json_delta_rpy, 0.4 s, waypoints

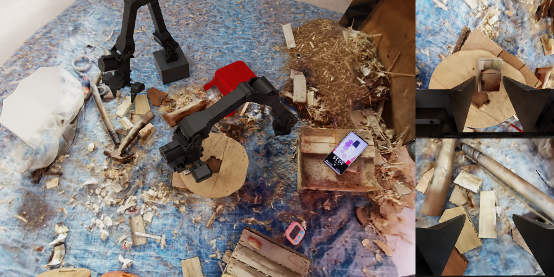R 305 -333 64, 42 16 -90, 35 -94 -1, 86. L 392 179 191, 1 -10 -100, -34 -94 9, 50. Camera 706 525 1141, -39 -33 -86, -65 76 0

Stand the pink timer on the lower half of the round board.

{"right": {"position": {"x": 0.1, "y": 0.0, "z": 0.1}, "rotation": {"roll": 0.0, "pitch": 0.0, "yaw": -0.1}}, "left": {"position": {"x": -3.0, "y": 0.7, "z": 14.3}, "rotation": {"roll": -0.1, "pitch": -0.2, "yaw": 0.0}}}
